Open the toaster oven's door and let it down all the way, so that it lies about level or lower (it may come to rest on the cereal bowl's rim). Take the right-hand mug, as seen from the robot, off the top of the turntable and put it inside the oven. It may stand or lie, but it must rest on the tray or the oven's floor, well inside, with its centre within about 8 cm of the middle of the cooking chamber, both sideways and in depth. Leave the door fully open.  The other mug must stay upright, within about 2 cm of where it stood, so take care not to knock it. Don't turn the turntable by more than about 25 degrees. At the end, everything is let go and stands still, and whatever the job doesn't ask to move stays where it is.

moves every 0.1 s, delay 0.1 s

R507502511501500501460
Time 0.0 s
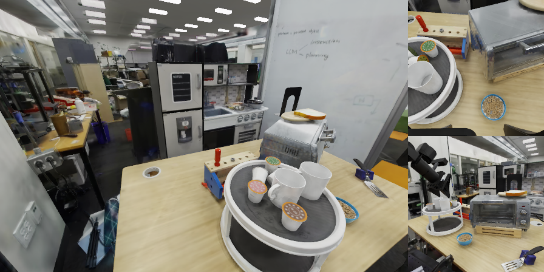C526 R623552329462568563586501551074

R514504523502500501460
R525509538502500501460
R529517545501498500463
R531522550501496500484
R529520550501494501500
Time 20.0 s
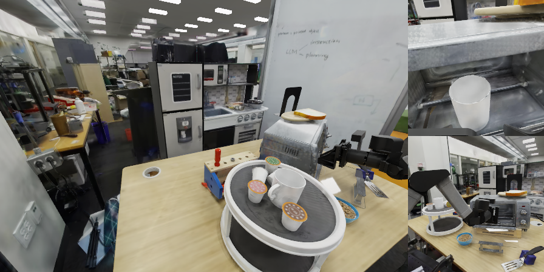C526 R634598396440520578580505560073

R524476456502494497500
R516478464503494497500
R510481470503494497500
R502485479502494498500
R497487485502494499500
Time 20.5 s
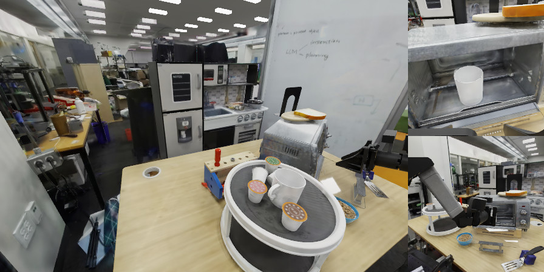C526 R646593384441522577580504560073

R495488489503495499500
R495489489503496499500
R495489490502496499500
R495487491503496499500
R496487494503497499500
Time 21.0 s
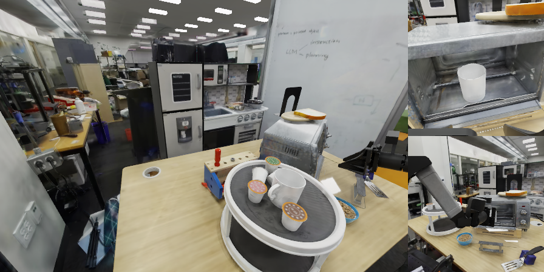C526 R645593382439522576579504562073

R497492496502498499500
R498500497
R499504498
R499503498
R499502500
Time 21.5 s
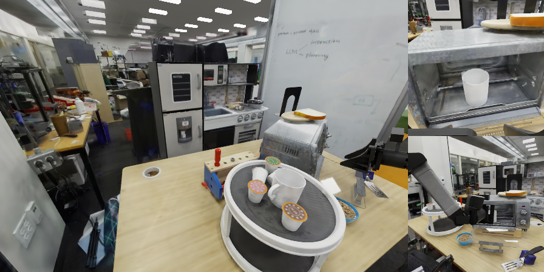C526 R645590381438520575577501564073

hold
hold
hold
hold
hold
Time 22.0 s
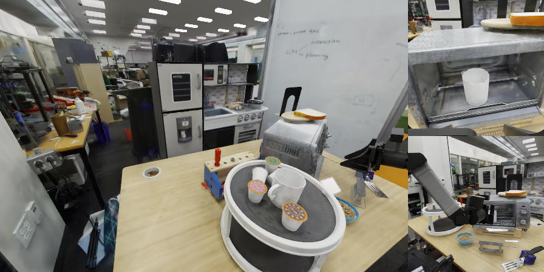C526 R645590381438521575577502564073

hold
hold
hold
hold
hold
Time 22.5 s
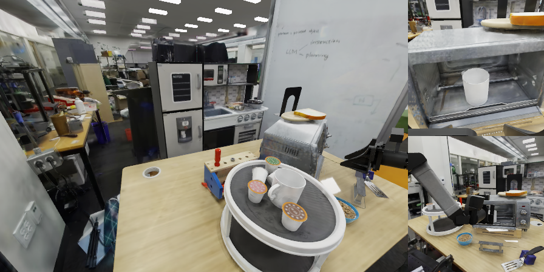C526 R645590381438521575577502564073

hold
hold
hold
hold
hold
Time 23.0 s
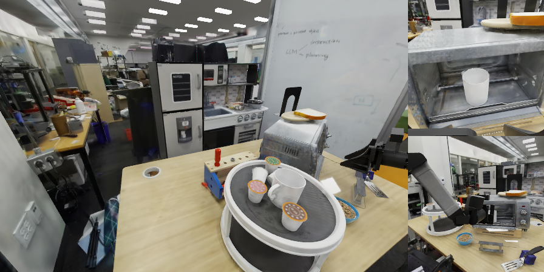C526 R645590381438521575577502564073

done
